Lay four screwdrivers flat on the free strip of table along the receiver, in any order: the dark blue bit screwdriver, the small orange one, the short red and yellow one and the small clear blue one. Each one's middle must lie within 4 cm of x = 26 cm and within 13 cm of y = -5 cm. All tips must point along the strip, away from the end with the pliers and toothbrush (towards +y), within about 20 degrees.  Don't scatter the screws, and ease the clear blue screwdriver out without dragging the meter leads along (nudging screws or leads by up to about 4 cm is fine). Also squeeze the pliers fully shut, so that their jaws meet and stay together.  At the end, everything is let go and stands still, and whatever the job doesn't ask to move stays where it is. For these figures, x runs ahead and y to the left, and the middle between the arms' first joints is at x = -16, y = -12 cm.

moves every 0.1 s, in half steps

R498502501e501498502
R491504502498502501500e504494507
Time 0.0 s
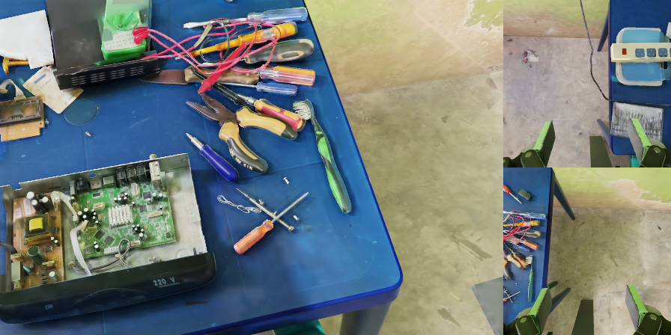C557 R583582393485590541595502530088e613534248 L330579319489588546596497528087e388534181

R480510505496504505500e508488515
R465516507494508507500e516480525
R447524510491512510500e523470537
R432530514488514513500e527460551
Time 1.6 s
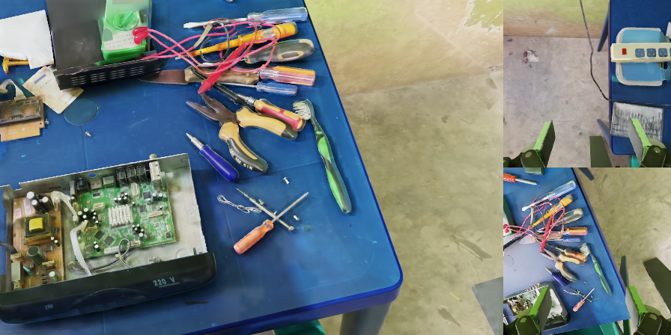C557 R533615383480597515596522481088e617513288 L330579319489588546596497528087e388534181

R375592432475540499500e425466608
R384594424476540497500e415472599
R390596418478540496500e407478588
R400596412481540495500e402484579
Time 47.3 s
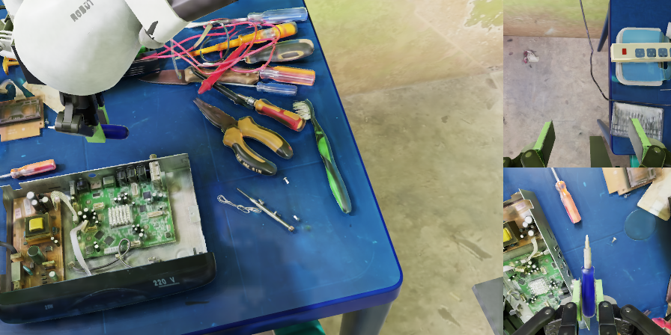C557 R447659363499600498506502600018e545532333 L330579319489588546596497528087e388534181

R388520531505446495490
R388520531505446495490
R398538530505452495490
R413550530505460495490
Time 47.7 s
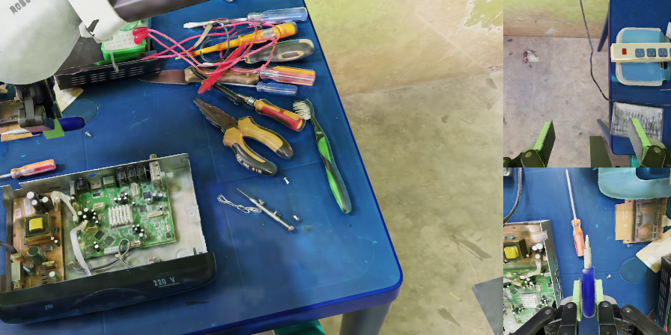C557 R433659365499600497480503598018e538541337 L330579319489588546596497528087e388534181

R430556526505470495490
R452562522507480496490
R470560519508488494490
R481554516508492494490
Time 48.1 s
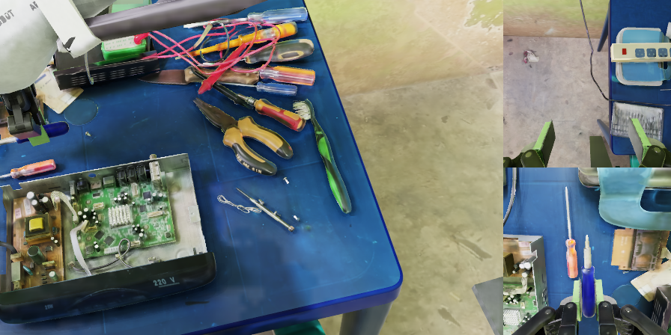C557 R427666366499600496471503596018e533550339 L330579319489588546596497528087e388534181

R488544513508494494490
R490536514509496496490
R492534514509496496490
R492534514509496496490
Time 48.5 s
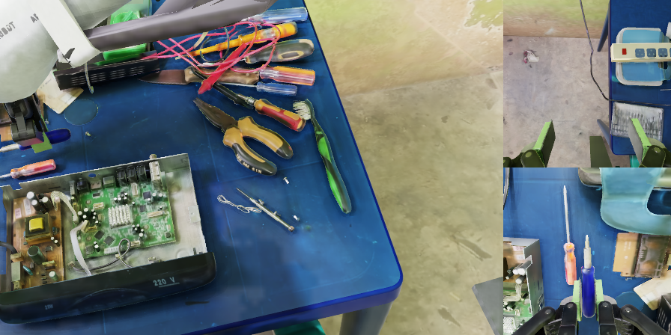C557 R427669366500600496470504595018e532552340 L330579319489588546596497528087e388534181

R490534514509496496490
R489534516509498496490
R488532515511498497490
R488530515511498499490
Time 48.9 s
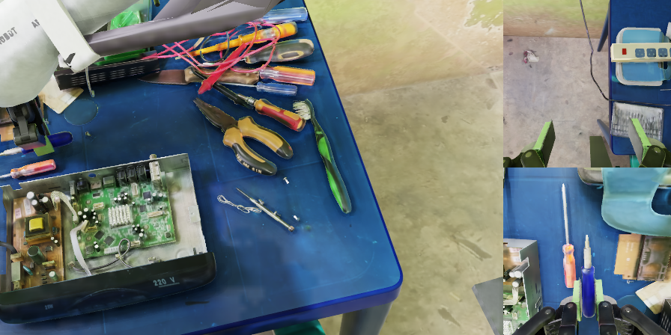C557 R427671366500600495470505595018e531554340 L330579319489588546596497528087e388534181

R490526514511498499490
R489522516511498499490
R489520516511498499490
R489520516511498497490
